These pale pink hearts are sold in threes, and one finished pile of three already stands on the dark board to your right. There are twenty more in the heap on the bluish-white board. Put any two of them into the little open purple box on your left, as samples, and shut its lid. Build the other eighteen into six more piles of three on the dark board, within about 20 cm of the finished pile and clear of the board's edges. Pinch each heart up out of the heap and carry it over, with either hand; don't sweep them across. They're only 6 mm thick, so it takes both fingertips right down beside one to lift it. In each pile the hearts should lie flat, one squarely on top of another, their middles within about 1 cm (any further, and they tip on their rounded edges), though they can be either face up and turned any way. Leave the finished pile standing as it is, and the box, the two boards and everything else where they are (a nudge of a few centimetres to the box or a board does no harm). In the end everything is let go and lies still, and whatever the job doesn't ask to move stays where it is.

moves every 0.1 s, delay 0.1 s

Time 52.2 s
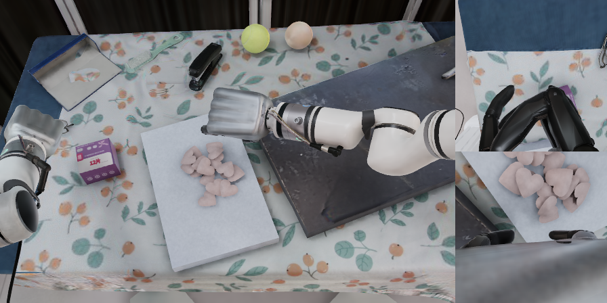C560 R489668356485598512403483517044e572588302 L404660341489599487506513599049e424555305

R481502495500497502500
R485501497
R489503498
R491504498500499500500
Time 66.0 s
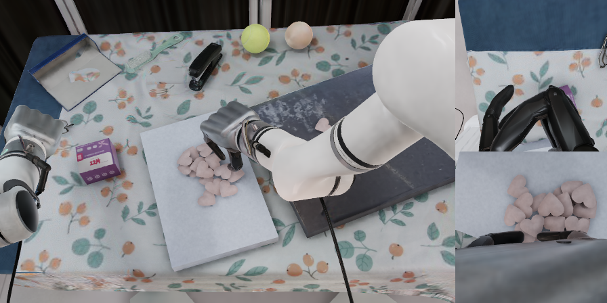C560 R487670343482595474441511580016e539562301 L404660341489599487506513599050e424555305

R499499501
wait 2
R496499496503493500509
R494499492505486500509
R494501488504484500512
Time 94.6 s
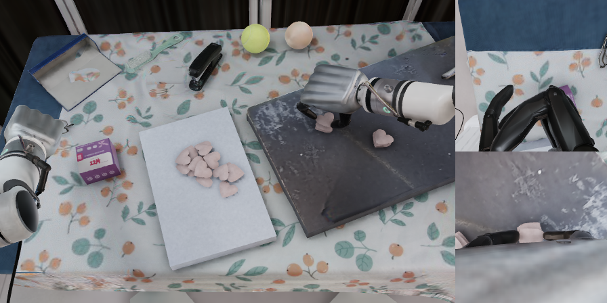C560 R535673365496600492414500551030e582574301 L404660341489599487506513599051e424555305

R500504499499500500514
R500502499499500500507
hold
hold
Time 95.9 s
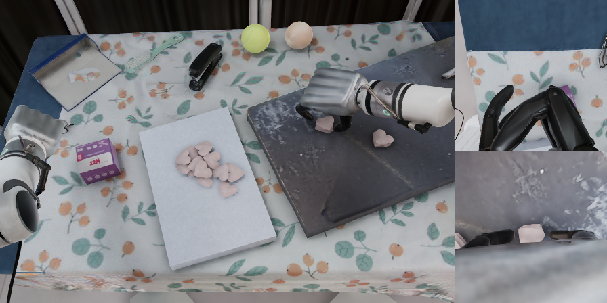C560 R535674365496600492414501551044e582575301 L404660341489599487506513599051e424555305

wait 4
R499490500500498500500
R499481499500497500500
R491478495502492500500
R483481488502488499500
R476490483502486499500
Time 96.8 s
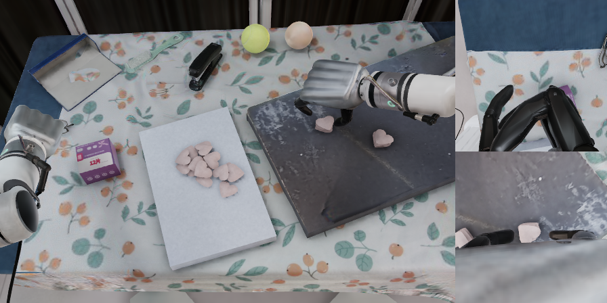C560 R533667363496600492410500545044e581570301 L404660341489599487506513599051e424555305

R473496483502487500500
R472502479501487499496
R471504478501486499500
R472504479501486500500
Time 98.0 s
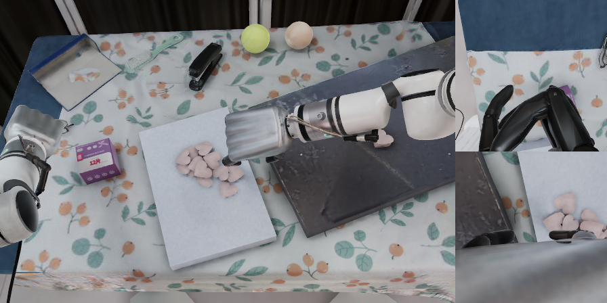C560 R499667341499600498401499490044e565572305 L404660341489599487506513599051e424555305

R487504489501493499500
R486506490501492499500
R486507487501492500500
R489505491501494500500
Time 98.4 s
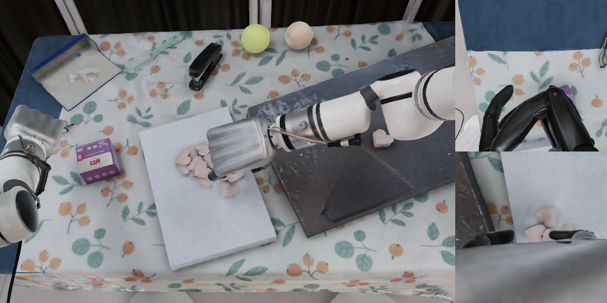C560 R492669336499600499402499480044e560574305 L404660341489599487506513599052e424555305

R492506493500496499500
R494506495
R496507495
R496507497
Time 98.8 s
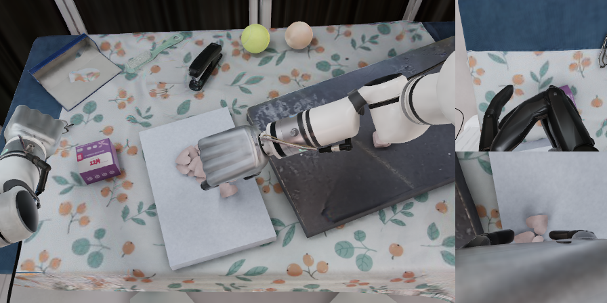C560 R489671334500600499403499476044e557576305 L404660341489599487506513599052e424555305

R495507497501498500500
R494506496
R497504496
R499502498
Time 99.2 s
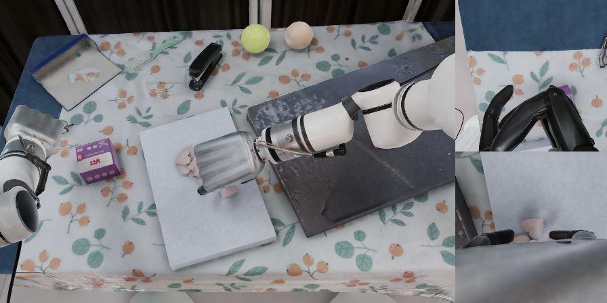C560 R488673333500600500403500474044e556578305 L404660341489599487506513599052e424555305

hold
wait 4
R500506500
R500511500
R501511498
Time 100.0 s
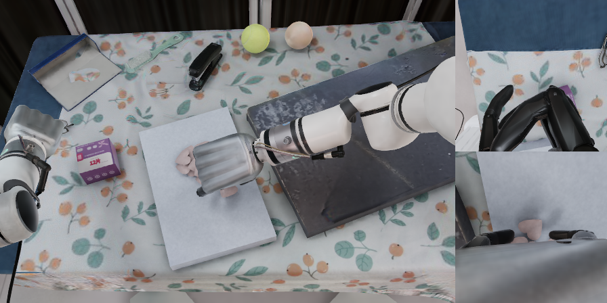C560 R487674333499600501403500474044e556579305 L404660341489599487506513599052e424555305

R502508498
R501505500500500499485
R501504500500500499485
R501502500500499500482
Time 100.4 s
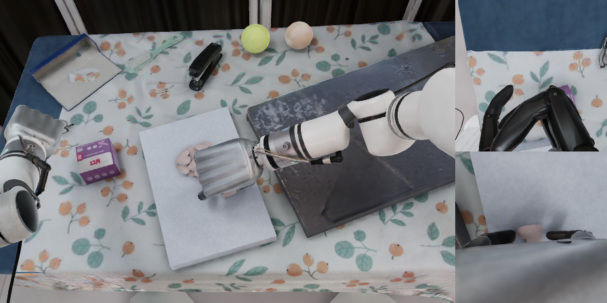C560 R487677333500600500403500474035e555582304 L404660341489599487506513599052e424555305

R501501500500499500488
R502501499500500500492
R502501499499500500492
R502500501499500500492
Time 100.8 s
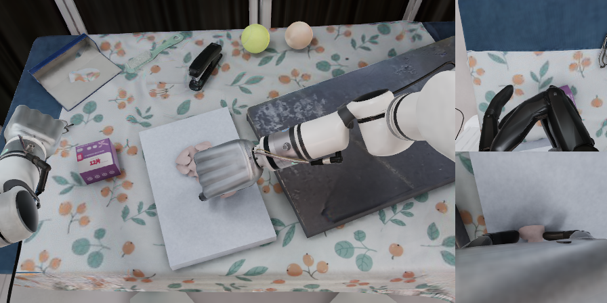C560 R487677333500600500404500473029e555583304 L404660341489599487506513599052e424555305

R501497500
R500494498
R500482502
R499473503
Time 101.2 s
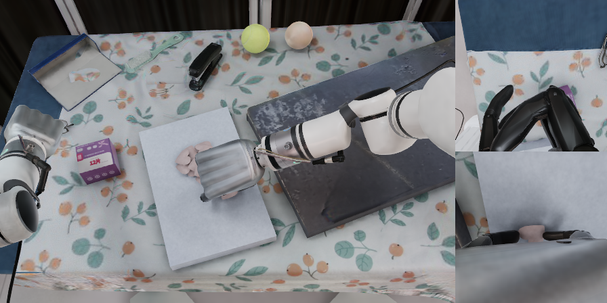C560 R488676332500600499404500473029e555581304 L404660341489599487506513599052e424555305

R498481504
R499493504
hold
hold
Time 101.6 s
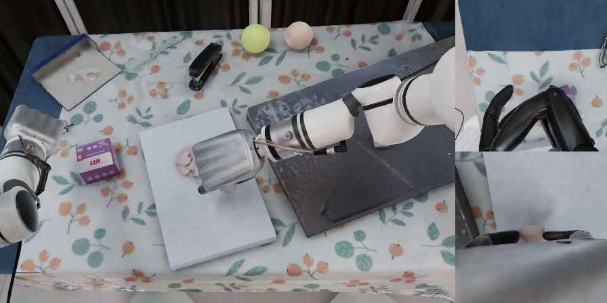C560 R488670332500600500404500473029e556575305 L404660341489599487506513599052e424555305

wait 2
R511496504501503500490
R523494508501506499490
R531494513500508499490
R533495513500508500490
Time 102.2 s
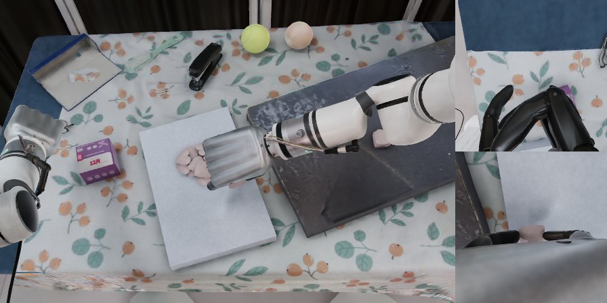C560 R493669334500600501403501478029e560572305 L404660341489599487506513599052e424555305

R534498511500508500490
R533499511500508500490
R533500511500508499490
R533500511500508499490
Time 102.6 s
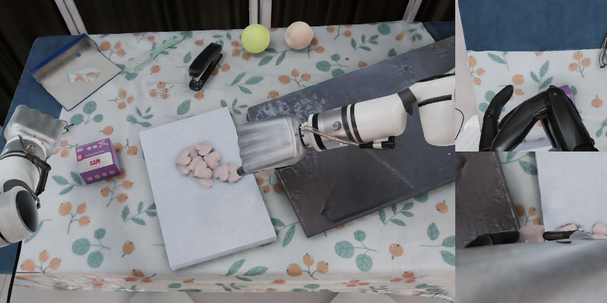C560 R507668338501600501401501488029e569569305 L404660341489599487506513599052e424555305

R533500511500508500490
R534500511500508500490
R533500510500508500490
R533500510500508500490
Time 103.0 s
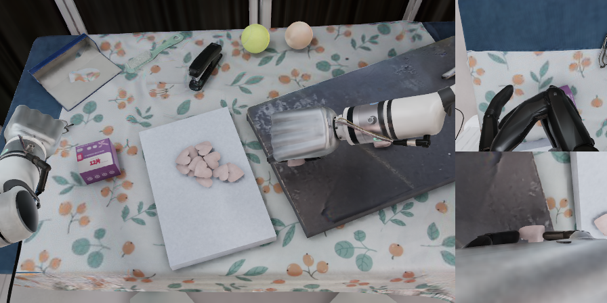C560 R521668343502600501400502499029e576568303 L404660341489599487506513599052e424555305

R533500510500508499490
R534500511501508499490
R530504510501506500490e518507494
R525509508500505500490
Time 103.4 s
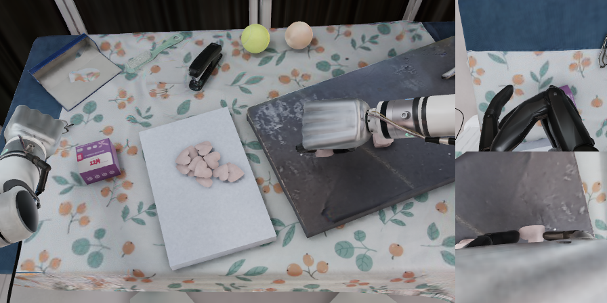C560 R534668347503600502400503509029e582568301 L404660341489599487506513599052e424555305

R519508505500503500490
R511510501
R507512500
R504512499
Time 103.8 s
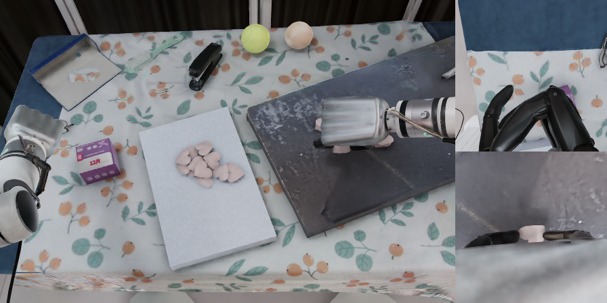C560 R541671349503600503401503513029e586573300 L404660341489599487506513599052e424555305

R504509499
R503507499
R502507499
R501508499
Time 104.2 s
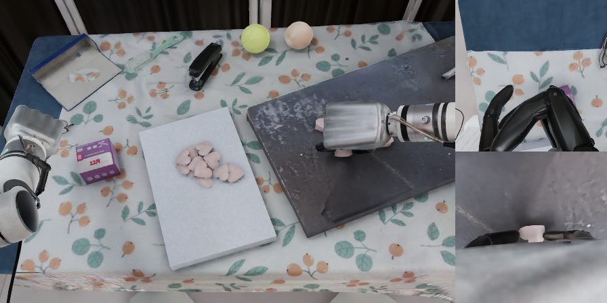C560 R542674350503600502401503513029e586576299 L404660341489599487506513599052e424555305

R501508498
R501505498499500500514
R501502499499500500507
hold
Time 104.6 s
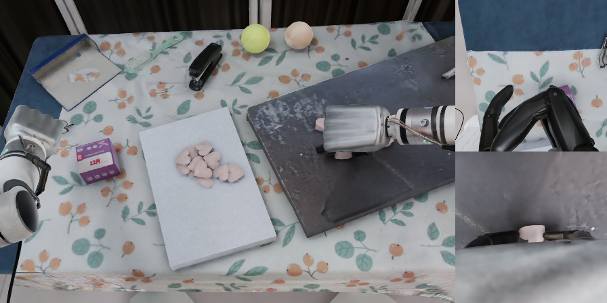C560 R543676349503600502401503513029e586579299 L404660341489599487506513599052e424555305

R500502499
R500502499
R500501498
R500499499500500500523
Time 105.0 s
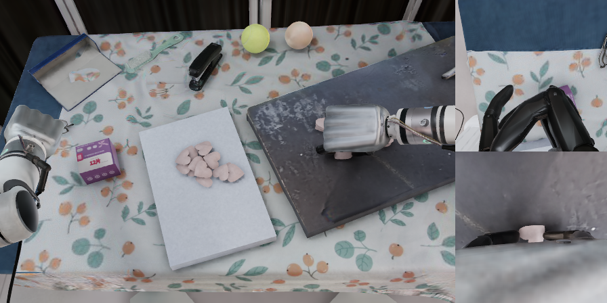C560 R542677349503600502401503513030e586579299 L404660341489599487506513599052e424555305

R501498500500501500523
R501498501501501500512
R500499502501500500505
R500499502
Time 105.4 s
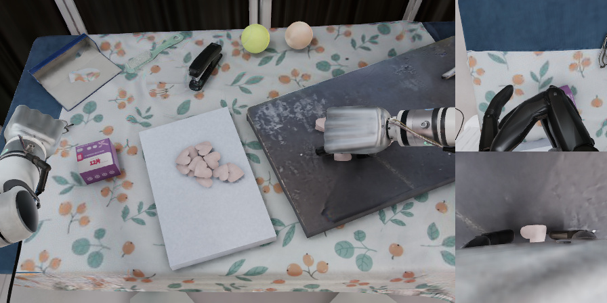C560 R543677349504600502401503513044e586578299 L404660341489599487506513599052e424555305

hold
hold
hold
R498491500
R498482500
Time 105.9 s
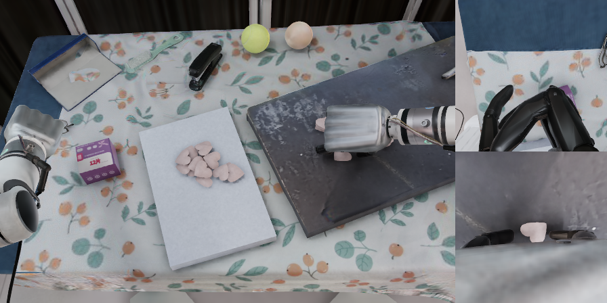C560 R543676349503600502401503513044e586577299 L404660341489599487506513599052e424555305

R489476503500499500500
R480477503500499501500
R471485501501498501500
R469494501
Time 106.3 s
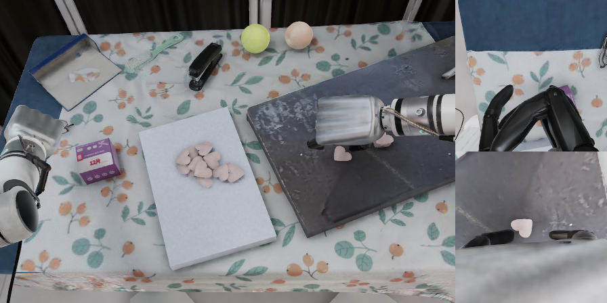C560 R537669348503600501401502512044e584570300 L404660341489599487506513599052e424555305

R466498500500498501496
R465500499
R466500499500498500500
R465500499500498501500
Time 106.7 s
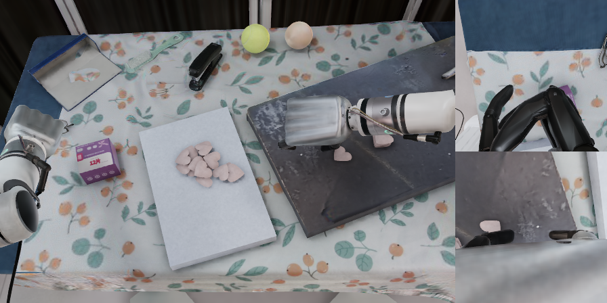C560 R523668348502600501400502509044e578569302 L404660341489599487506513599052e424555305

R465500499500498501500
R466501498
R465500499500498501500
R467500498
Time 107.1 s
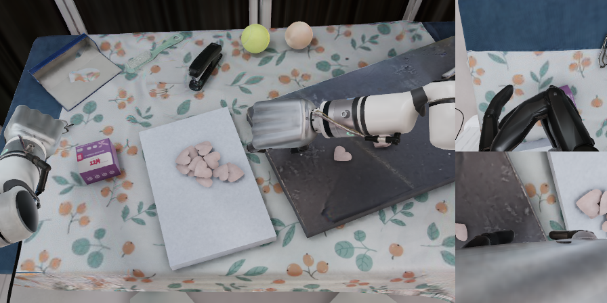C560 R509668347501600500400501507044e572570304 L404660341489599487506513599052e424555305

R480500500
R483501501500499500500
R482502501
R481501499
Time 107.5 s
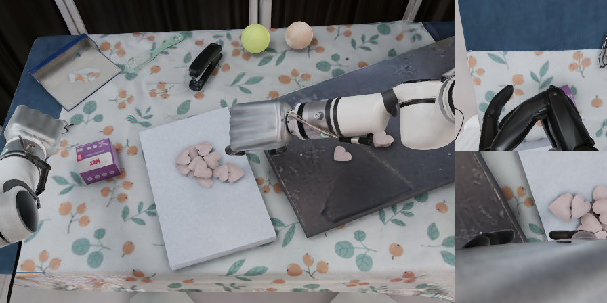C560 R500669347501600500400501505044e566572305 L404660341489599487506513599052e424555305

R485500500500499501500
R489501501
R491503500
R491503500
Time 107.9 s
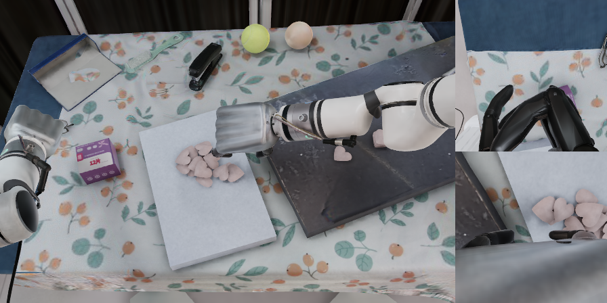C560 R495670347500600500400500504044e563573305 L404660341489599487506513599052e424555305

R492502500
R492502500
R492502501
R494501501
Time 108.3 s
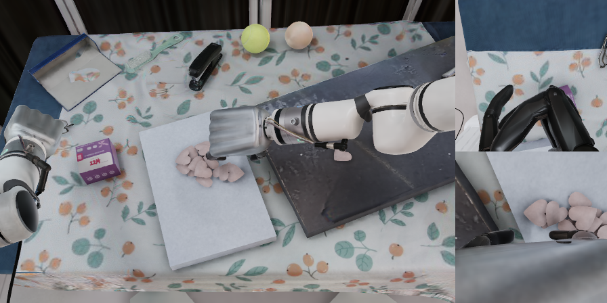C560 R492672346500600500400500504044e561575305 L404660341489599487506513599052e424555305

R497499501
R499499502
R499499502
hold
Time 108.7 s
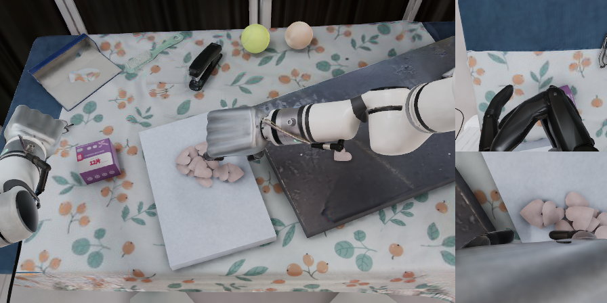C560 R491672346500600500400500504044e560576305 L404660341489599487506513599052e424555305

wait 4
R500503500
R500506500
R500505499
R501505499
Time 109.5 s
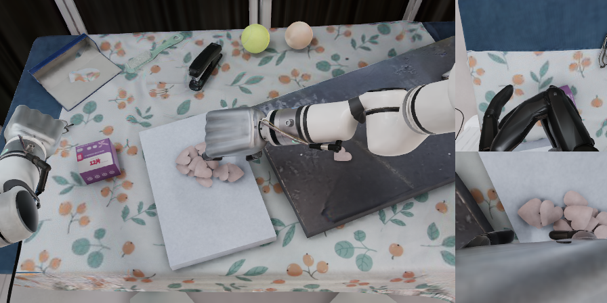C560 R491673347500600500400500504044e560577305 L404660341489599487506513599052e424555305

R502507500
R502506500
R502505499
R502504499
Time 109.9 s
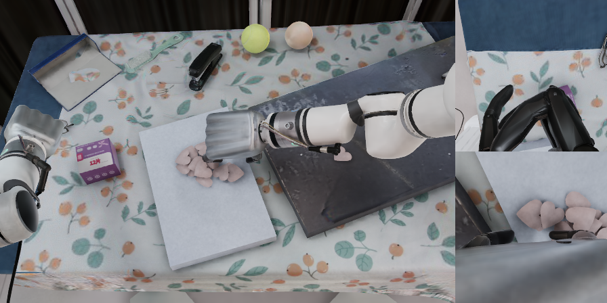C560 R491674347499600500400499504044e560578305 L404660341489599487506513599052e424555305

R502505496
R502504494
R501504493
R501503494
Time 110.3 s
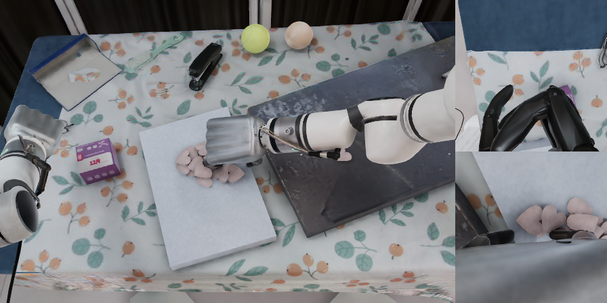C560 R491676345500600500400500503044e560579305 L404660341489599487506513599052e424555305

R502502494
R502502496
R502501497
R502501495
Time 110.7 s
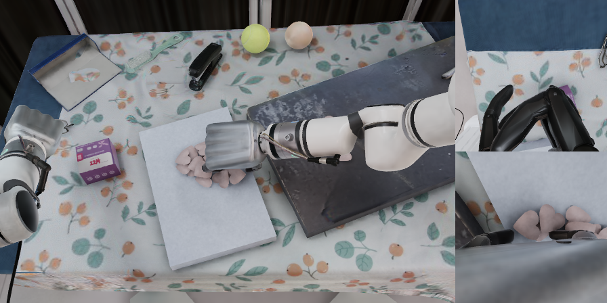C560 R490676343499600500400499503044e561579305 L404660341489599487506513599052e424555305

R502501493
R503501493
R503501494
R502501494
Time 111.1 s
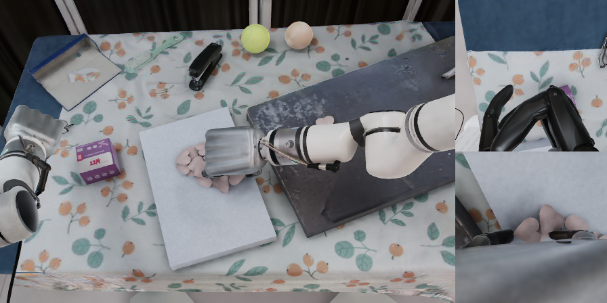C560 R490677340500600500400499503044e562578305 L404660341489599487506513599052e424555305

R502501493
R502500493
R502500494
R502500495
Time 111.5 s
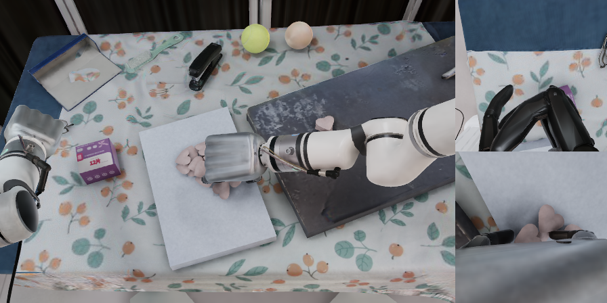C560 R490677337500600500400500503044e564578305 L404660341489599487506513599052e424555305

R502497497
R501494500
R500493501
R500492501
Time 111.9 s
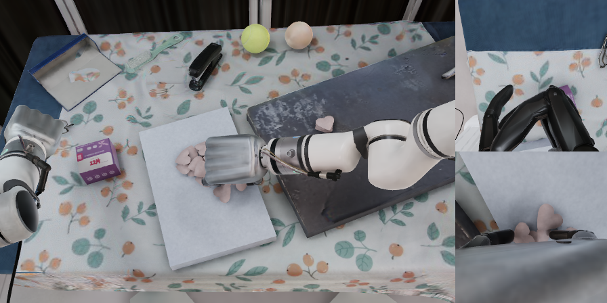C560 R490675336500600500400500504044e565577305 L404660341489599487506513599052e424555305

R500494501
R498496500
R496497498
R495496498
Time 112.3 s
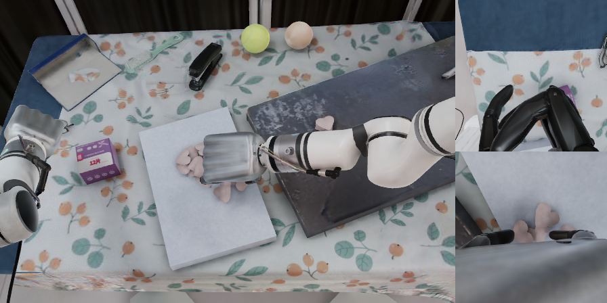C560 R490674335500600500400500504044e565575305 L404660341489599487506513599052e424555305

R495495498
R495495498
R495496498
R495496499
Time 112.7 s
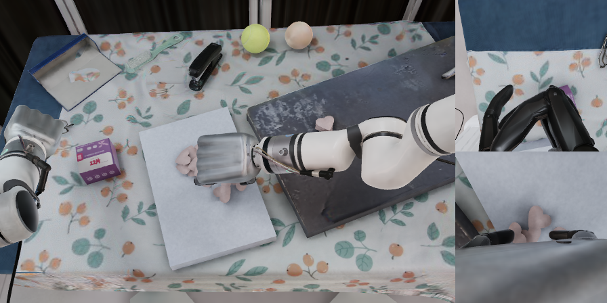C560 R487672334500600500400500504044e565574305 L404660341489599487506513599052e424555305

R495498498
R495499498
R494500496
R493500495
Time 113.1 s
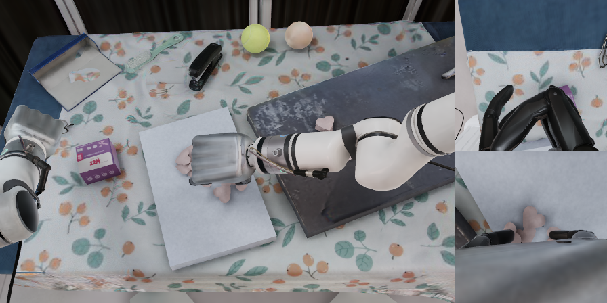C560 R485671334500600500400500504044e564574305 L404660341489599487506513599052e424555305

R493499496
R495500497
R498500498
hold
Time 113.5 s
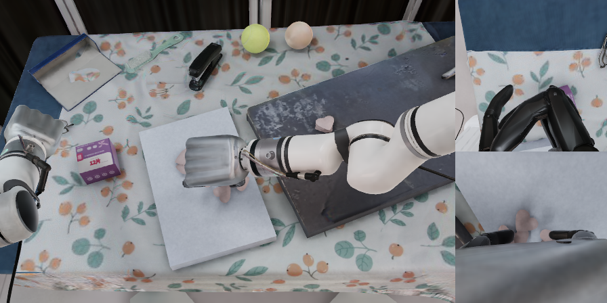C560 R483671333500600500400500504044e563574305 L404660341489599487506513599052e424555305

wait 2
R501503499499503500500
R502505499498506500500
R502506498497507500500
R502506498497507500500
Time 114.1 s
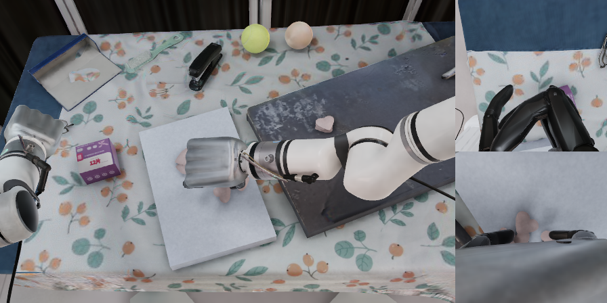C560 R483672333500600500400500508044e564575305 L404660341489599487506513599052e424555305

R502507497497508500500
R502506498497507500500
R501506498497507501500
R501507500498506501500
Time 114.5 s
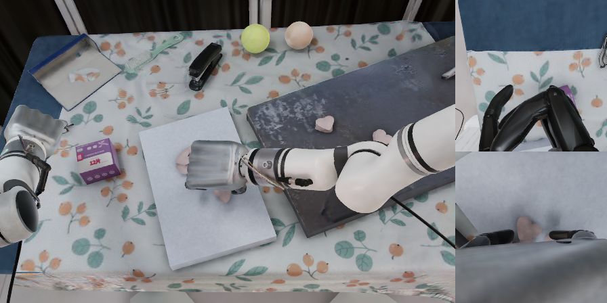C560 R484674332500600497402501518044e563577305 L404660341489599487506513599052e424555305

R501507498498505501500
R501504500
R501504499
R501504499
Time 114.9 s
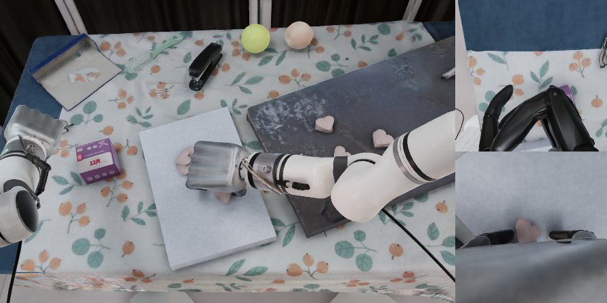C560 R484676332499600495403500523044e562579305 L404660341489599487506513599052e424555305

R501504500
R501504501
R501504501
R502504500
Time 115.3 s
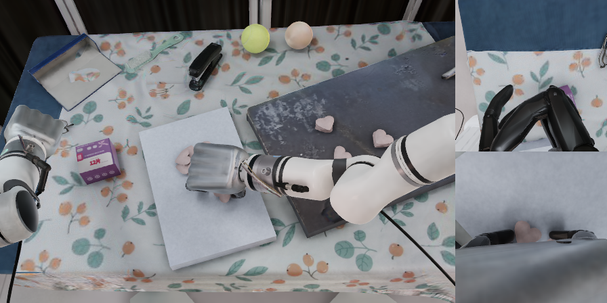C560 R483677332498600495403499523044e562580305 L404660341489599487506513599052e424555305

R500500500
hold
R501500500
hold
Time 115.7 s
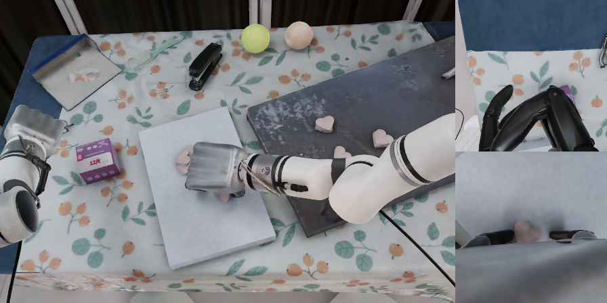C560 R483677332498600495403499523044e562580305 L404660341489599487506513599052e424555305

R501501500500500500485
R501502500500500500485
R501501500500500500482
R501501500500500500488
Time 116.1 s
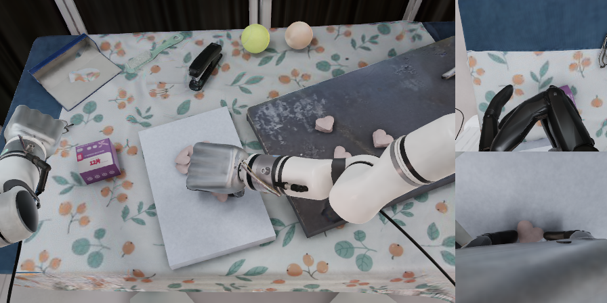C560 R483677332498600495403499523031e562580305 L404660341489599487506513599052e424555305

R501501500500500500492
R501501500500500500492
R500501500500500500492
R500497500
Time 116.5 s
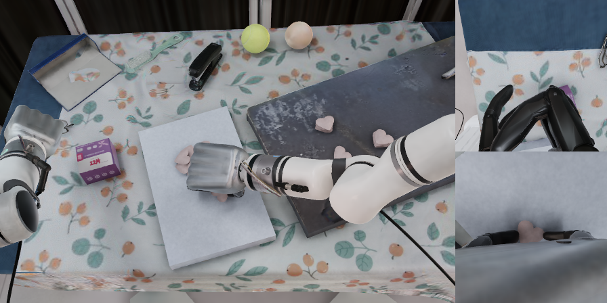C560 R483678332498600495403499523030e562580305 L404660341489599487506513599052e424555305

R500493500
R500483501
R500474502
R499481502
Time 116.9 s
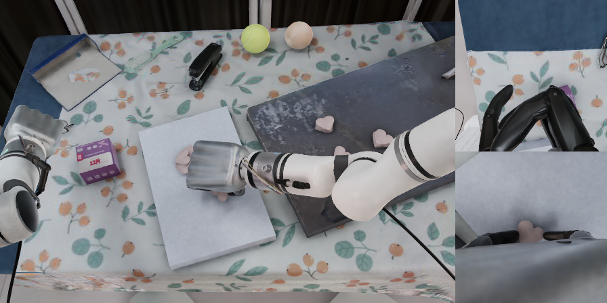C560 R484673331499600495403500523030e562577305 L404660341489599487506513599052e424555305

R499493502
hold
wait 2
R512496505500501501490
R524493509
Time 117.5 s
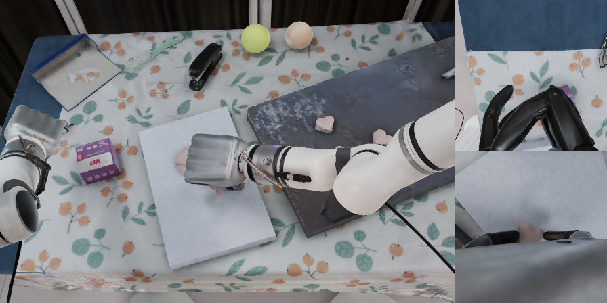C560 R484670332498600495403499523030e564573305 L404660341489599487506513599052e424555305

R533494513500502501490
R534496512
R535499512500501501490
R535500513500501501490
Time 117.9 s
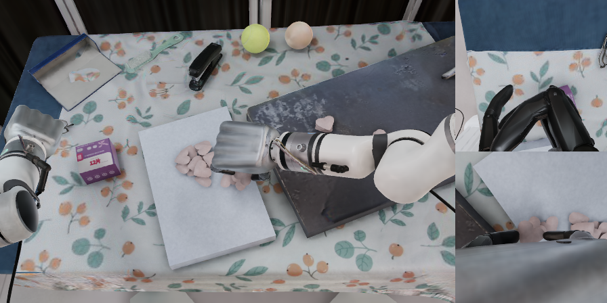C560 R496668336495600493403497526030e575571303 L404660341489599487506513599052e424555305

R536501513501502501490
R535500513
R535500512500501501490
R535499513500501501490
